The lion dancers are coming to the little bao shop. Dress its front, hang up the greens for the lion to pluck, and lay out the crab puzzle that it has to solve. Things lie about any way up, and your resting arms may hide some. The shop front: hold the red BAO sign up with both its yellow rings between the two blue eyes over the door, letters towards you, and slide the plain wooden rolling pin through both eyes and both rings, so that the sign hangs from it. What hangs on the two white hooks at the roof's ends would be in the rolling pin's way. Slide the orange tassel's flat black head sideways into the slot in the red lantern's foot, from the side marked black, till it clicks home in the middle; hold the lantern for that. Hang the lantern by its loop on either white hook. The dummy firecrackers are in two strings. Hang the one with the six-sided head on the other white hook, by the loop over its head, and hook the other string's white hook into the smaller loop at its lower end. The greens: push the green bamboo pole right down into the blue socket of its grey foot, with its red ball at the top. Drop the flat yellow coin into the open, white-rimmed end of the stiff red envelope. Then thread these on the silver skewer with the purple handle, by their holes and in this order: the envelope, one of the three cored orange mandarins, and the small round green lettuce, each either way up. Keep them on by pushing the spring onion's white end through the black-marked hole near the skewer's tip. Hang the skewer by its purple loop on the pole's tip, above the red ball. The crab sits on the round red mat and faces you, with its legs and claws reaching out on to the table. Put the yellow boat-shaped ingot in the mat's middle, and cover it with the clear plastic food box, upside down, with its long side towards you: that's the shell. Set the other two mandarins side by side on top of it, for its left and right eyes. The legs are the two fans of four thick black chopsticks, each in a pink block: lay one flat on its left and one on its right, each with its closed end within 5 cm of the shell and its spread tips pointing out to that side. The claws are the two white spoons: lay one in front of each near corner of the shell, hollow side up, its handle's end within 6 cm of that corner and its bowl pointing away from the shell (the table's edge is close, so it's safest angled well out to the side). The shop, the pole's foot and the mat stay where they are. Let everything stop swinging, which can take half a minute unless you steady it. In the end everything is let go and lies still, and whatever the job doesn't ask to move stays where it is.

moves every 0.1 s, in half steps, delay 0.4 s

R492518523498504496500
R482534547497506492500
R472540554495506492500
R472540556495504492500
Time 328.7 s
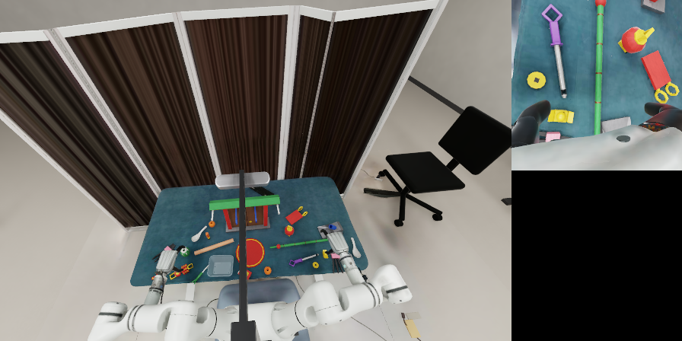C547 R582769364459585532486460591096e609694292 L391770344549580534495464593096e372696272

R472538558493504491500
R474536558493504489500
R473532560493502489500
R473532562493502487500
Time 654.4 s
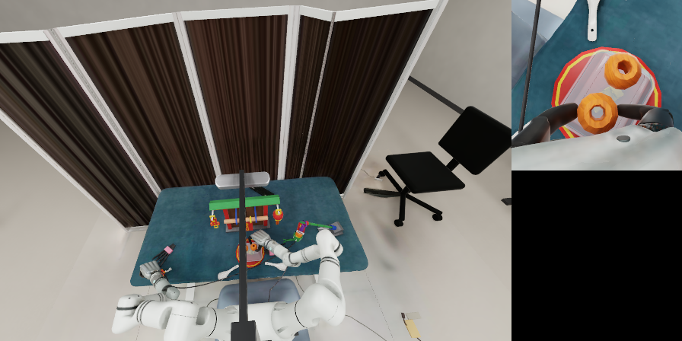C547 R484793368459586471442500581040e570708333 L343799330481598490435495576067e377709279

hold
hold
hold
L503508510489498509500
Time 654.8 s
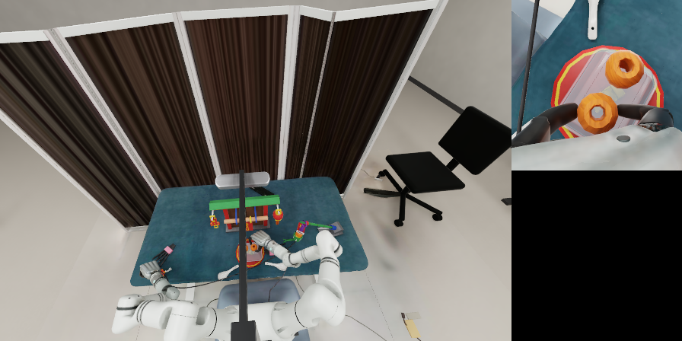C547 R484794368459586471442500581040e570709333 L343799330481598490435495576067e377710280

L506516521479494516500
L518522529479492516500
L516522525479492516500
L511528515485496511500
L507530509492498505500
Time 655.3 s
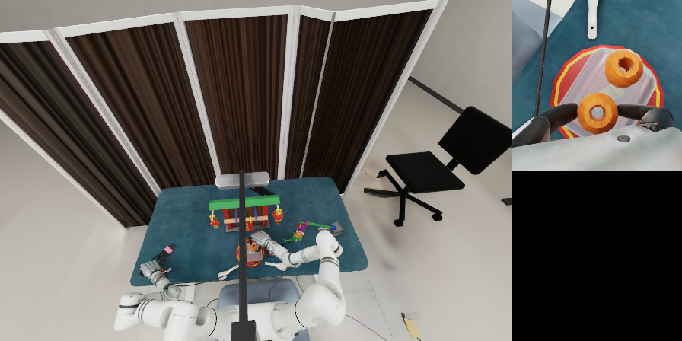C547 R484794368459586471442500581040e570709333 L343799331476596484435496576067e378711282

L502528500494498504500
L504520502
L502516498
L498516496
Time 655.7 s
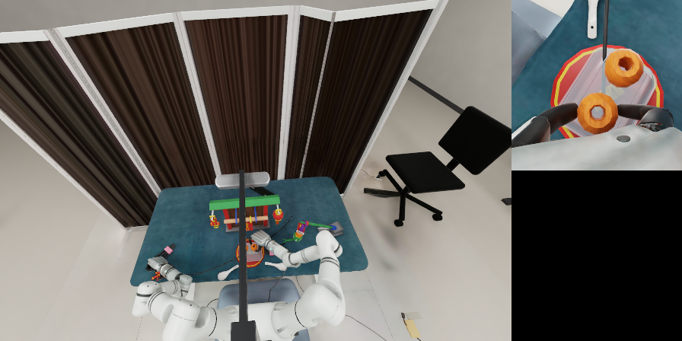C547 R485794368459586471442500581040e570710333 L345804335467590471432499573068e385719292

L500516496
L500516496
L498516496
L498516496
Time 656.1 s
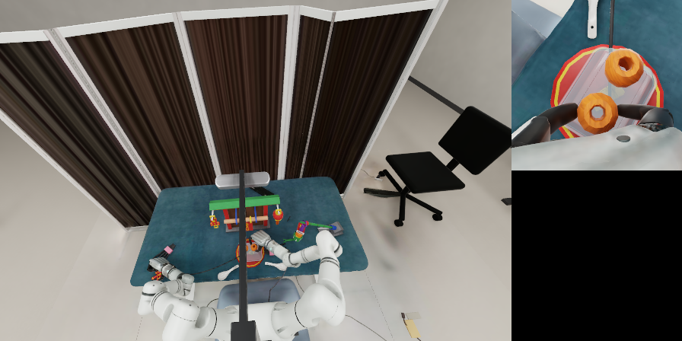C547 R485794368459586471442500581040e570710333 L344807336466589469431499573068e388722293

L500510496
L502506496
L500502496
L500502496
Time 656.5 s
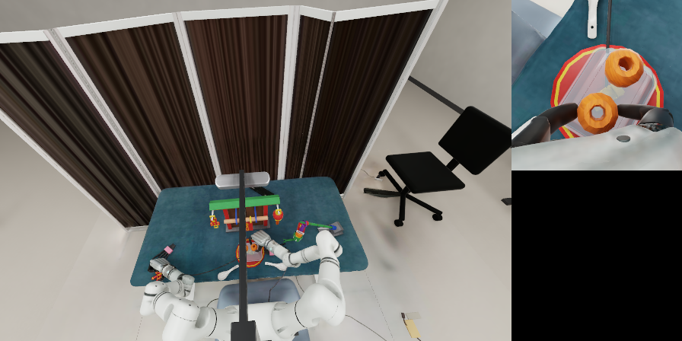C547 R485794368459586471442500581040e570710333 L344809335466589469432499573068e389724293

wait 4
L500502500498500500460
L500502500498500500460
L500500500500500500460
L502500502500500500460
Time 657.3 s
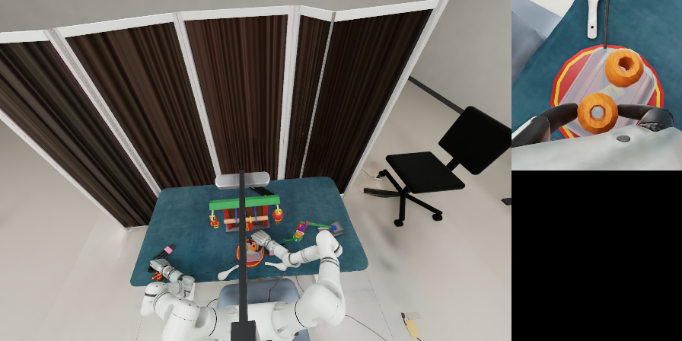C547 R485794368459586471442500581040e570710333 L344810335466589469432499573068e389724293

L502500502500500500460
L502488502
L502474502
L498450504
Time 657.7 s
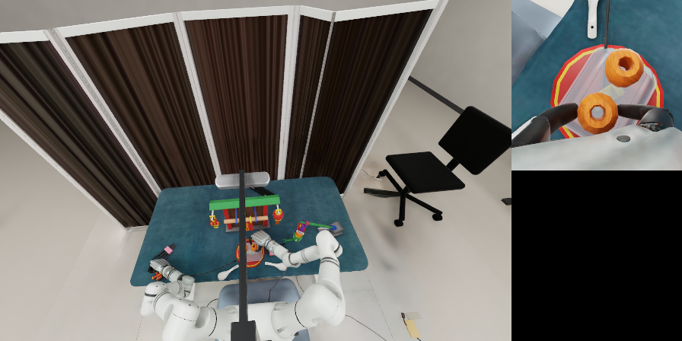C547 R485794368459586471442500581040e570710333 L344810335466589469432500573054e389724293

L498436504
L496456502
L494484500
hold
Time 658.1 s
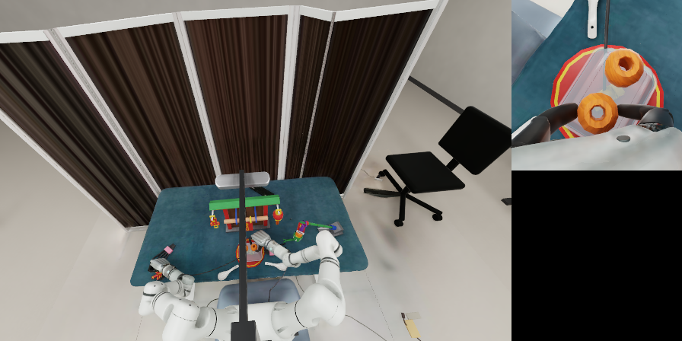C547 R485794368459586471442500581040e570710333 L345807335467589468432501573054e388722293

hold
hold
R500500500500502500525 L513486515511490491490
R500500500500502500525 L526474530521480484490
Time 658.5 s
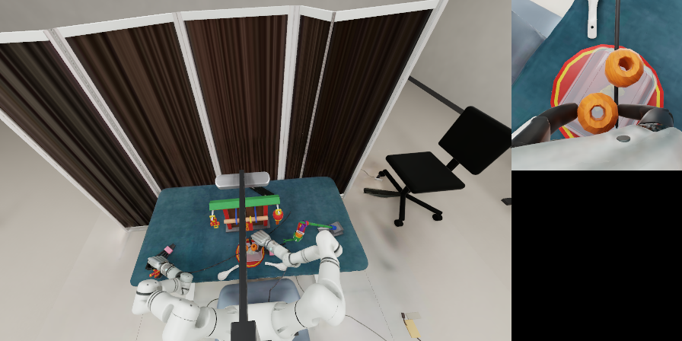C547 R485794368459586471442500581040e570710333 L345801335466589469432500573054e384717293

R500500498500500500520 L533466545526478480490
R500498498500500500506 L537468545526478480490
R506470498 L535474541525480484490
R516442501 L532482534521484486490
R518426507 L532486530519486487490
R536440501504502500500 L536488535519486487490
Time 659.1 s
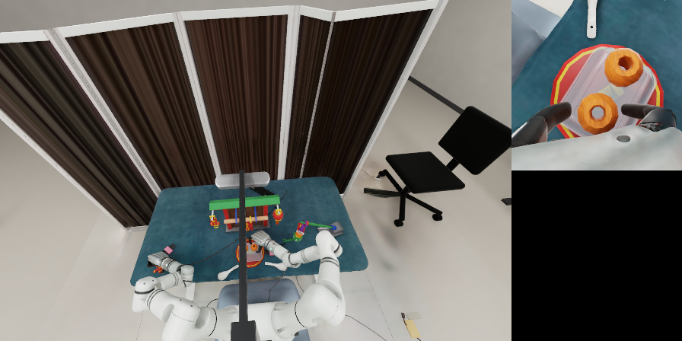C547 R484794367459586471442500582053e570708333 L351795342483596480422499562054e384714295

R555454492506502502500 L537492537519486487490
R565466487 L537494537519486487490
R566482477 L539494537519486487490
R565496467 L543496539521488488490
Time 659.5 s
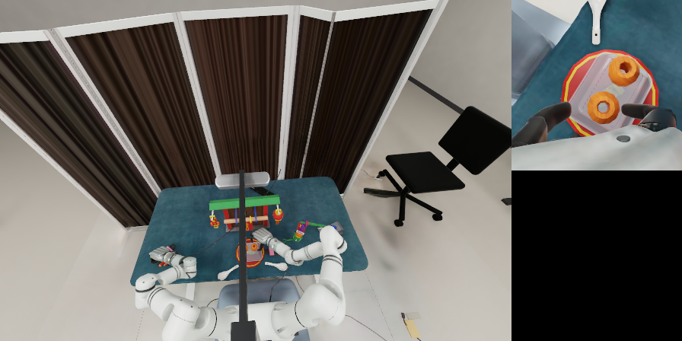C547 R488784367459586471442500582053e574701334 L357792348492599492416498554054e385714297

R565504459 L543498539519488487490
R554500450 L543502541519486489490
R545496441498500498500 L547504546521486488490
R537494439496498498500 L551506544521488488490
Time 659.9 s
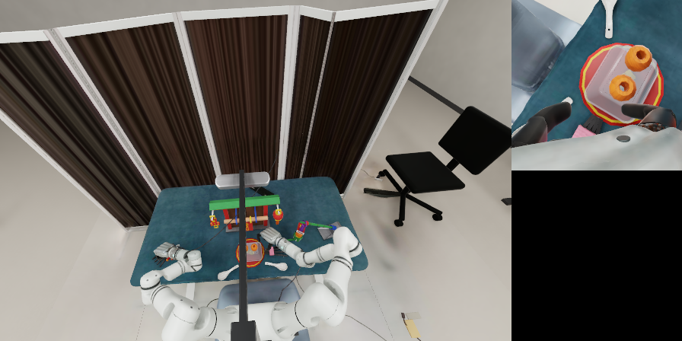C547 R499779364457586473443497582053e585695328 L364791356502600506411499545054e388716300

R523496466 L551506546521488490490
R511498491 L555508548521488490490
L555508546521490490490
L555508544521490490490
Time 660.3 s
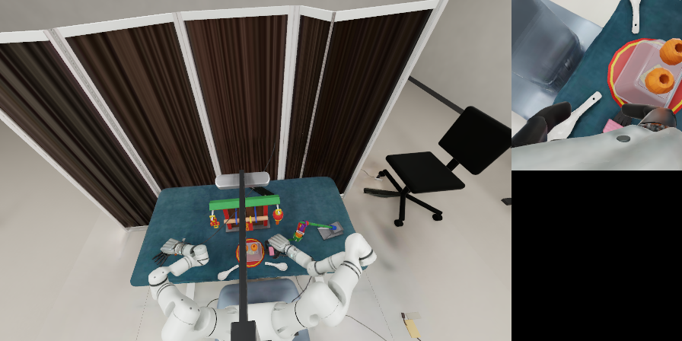C547 R509779353458586472442499582053e593694321 L373792364509597521407501536054e394720305

L557510544521490490490
L561510547521490490490
L563510545521490490490
L565508545523492488490
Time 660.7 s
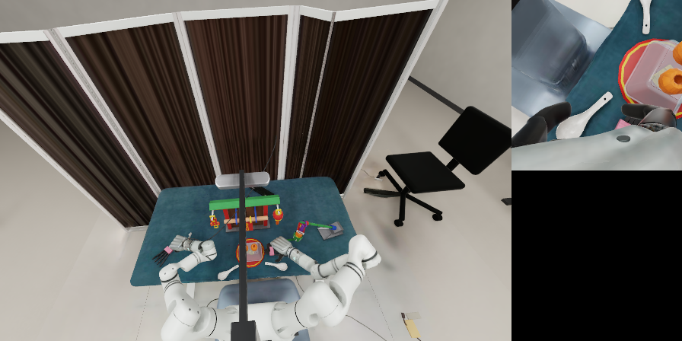C547 R511778350459587471442499582053e595693319 L383793373514592536404503528054e402724309

L563506541523494490490
L563502539523492490490e551500522
L567500537523492488490e551496522
L562498531519496489490
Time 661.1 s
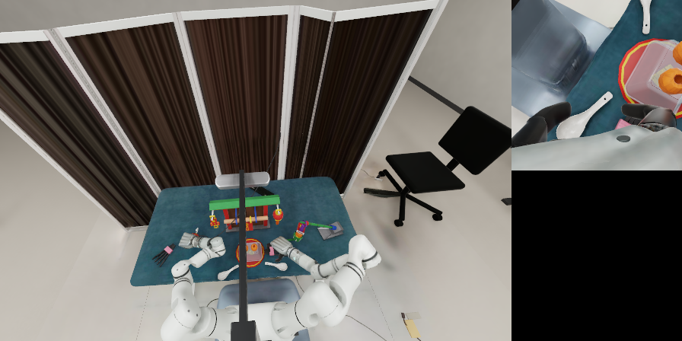C547 R512778350459587471442499582053e595693319 L396795384518582554402508520054e414727314

L562494525521496490490
L562488523523494490490
L559488518521496490490
L533494509512498495490
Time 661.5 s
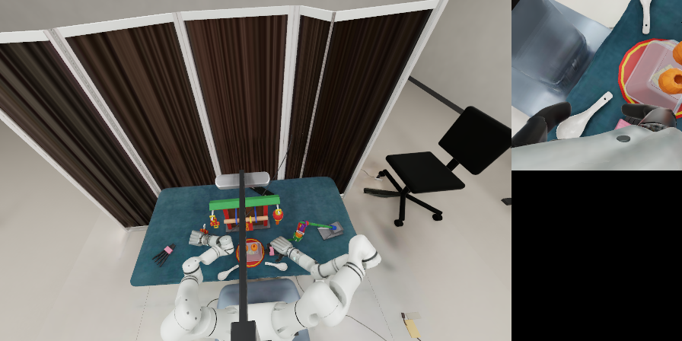C547 R512778350459587471442499582053e595693319 L408795391520571568402513516054e423728317

L524494504508500497490e507490509
L526492504510500495490e505488510
L528490504508500495490
L522492504508500497490
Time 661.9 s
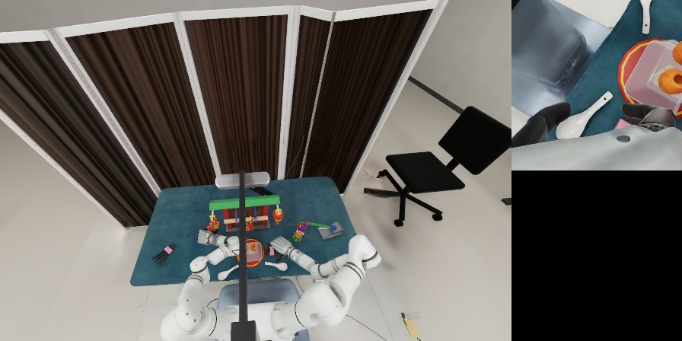C547 R512778350459587471442499582053e595693319 L418793394522560577403517515054e429728318

L520496503506500496490
L518498501506500496490
L516496501506500498490
L516496501504500498490e505490508
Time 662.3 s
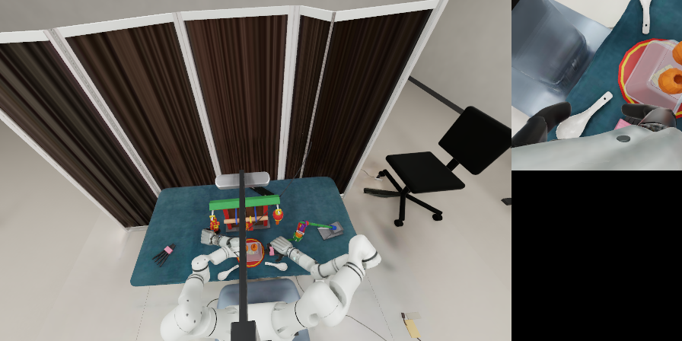C547 R512778350459587471442499582053e595693319 L423792395524554581403520515054e430727319

L516496503504500498490e505486512
L510494503504500498490
L506496502
hold
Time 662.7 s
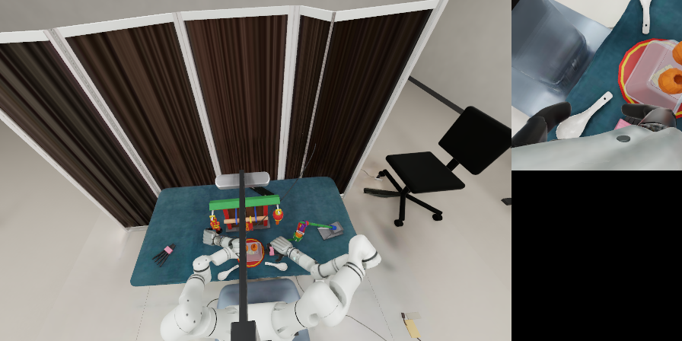C547 R512778350459587471442499582053e595693319 L426791395525550583404521516054e431727319

hold
hold
L501498492500498500490
L501500484498496498490
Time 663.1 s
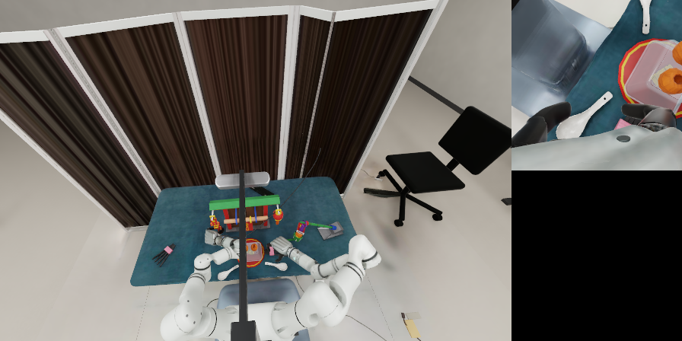C547 R512778350459587471442499582053e595693319 L428791396525547584404522516054e432726320

L502502478
L500500478
L500500478
L499500482e492492505
L497502488e495488510
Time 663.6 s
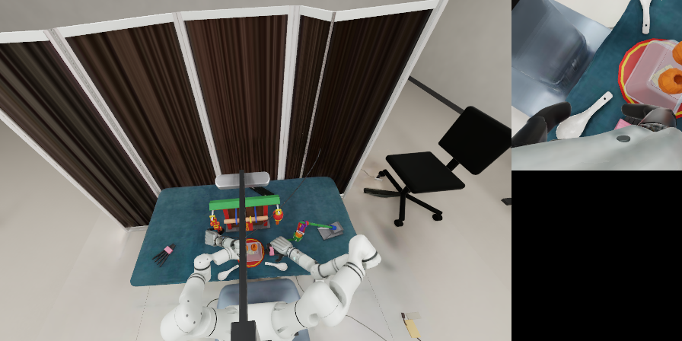C547 R512778350459587471442499582053e595693319 L429791394525548584404523515054e432726320

L498506494
L500510498
L500512500
L500512500
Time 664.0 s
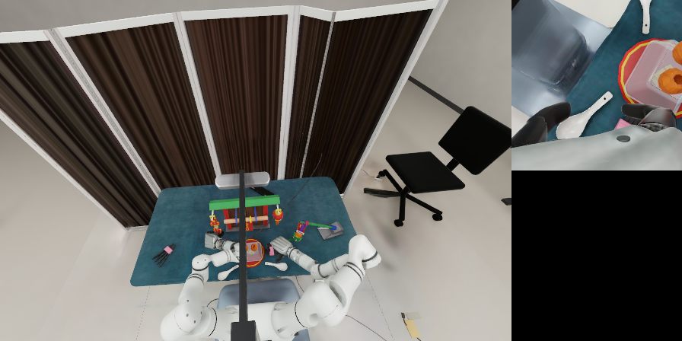C547 R512778350459587471442499582053e595693319 L429791390524547585404524514054e430726320

L500512500
L502510500e508492507
L502506498e505490508
hold
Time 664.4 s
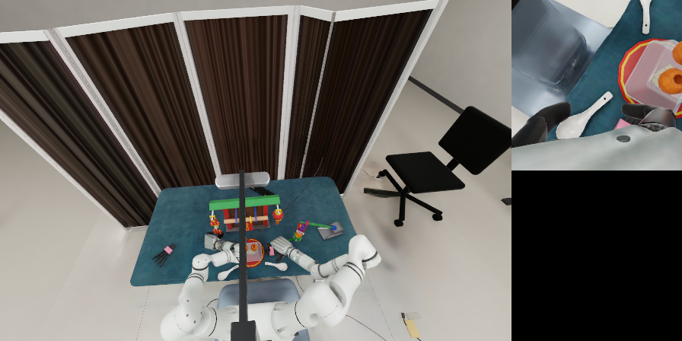C547 R512778350459587471442499582054e595693319 L428793390524548584404523514054e430726320

hold
hold
hold
L502500500500500500525
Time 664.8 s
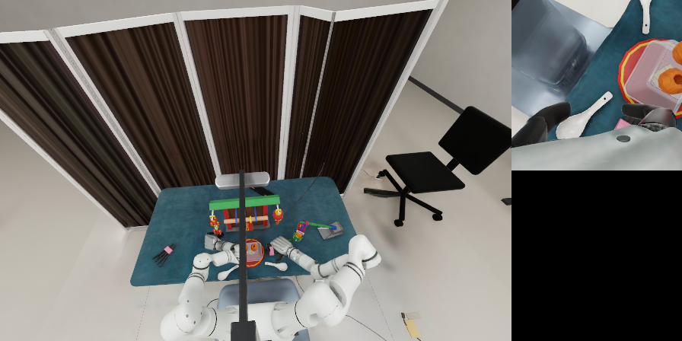C547 R512778350459587471442499582054e595693319 L428794390524548585404523514054e431725321

L502500500500500500525
L500500500500500500520
L500500500500500500506
hold
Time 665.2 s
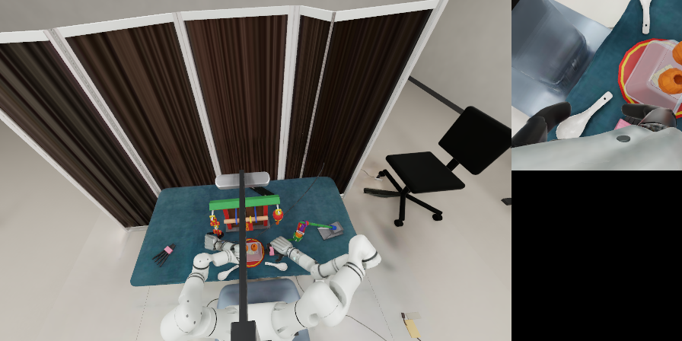C547 R512778350459587471442499582054e595693319 L428794390524548585404523514054e431725321

hold
hold
L488490475500504504500
L476482448500508506500
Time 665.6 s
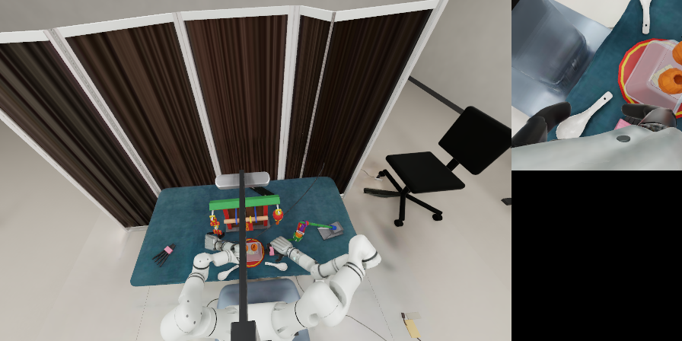C547 R512778350459587471442499582054e595693319 L428794390524548584404523514067e429725320

L462478441499508510500
L447494458497516516500
L434510469492524521500
L449510482495516516500
L451506488495514514500
L443508490493518514500
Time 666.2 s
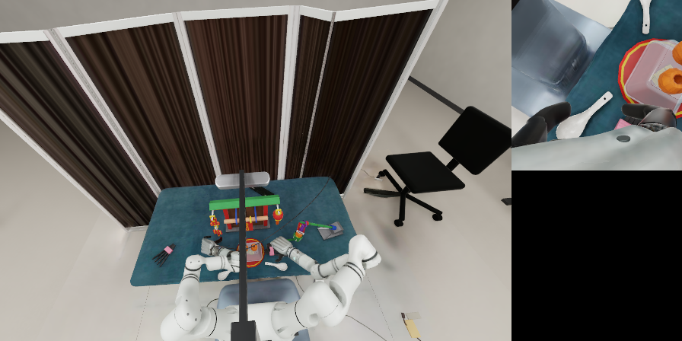C547 R512778350459587471442499582054e595693319 L425792381528550582404519521067e421725319

L423508488491518517500
L424506492491516515500
L424504494491514513500
L424504494491512513500
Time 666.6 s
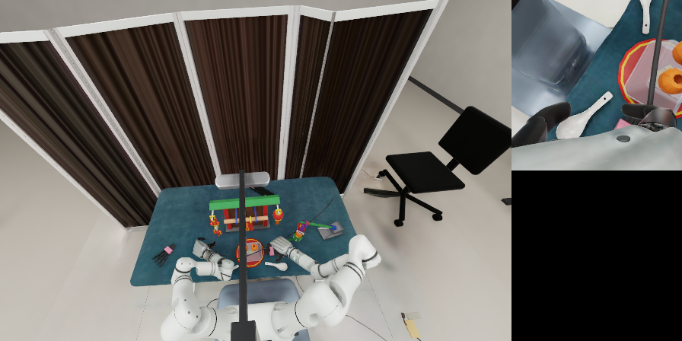C547 R512778350459587471442499582054e595693319 L414794377533557576406510533067e411723316

L448502496495508510500
L446502498495508508500
L434502499491508509500
L418500496489508511500
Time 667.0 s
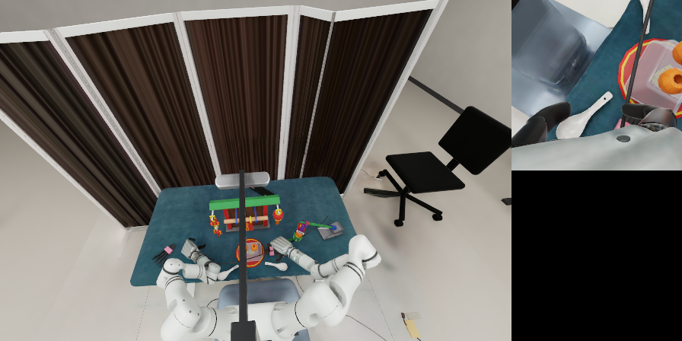C547 R512778350459587471442499582054e595693319 L399795375534565568410503543068e401718314

L446500498493506508500
L444504496493506508500
L438506495491506507500
L420504492489506509500
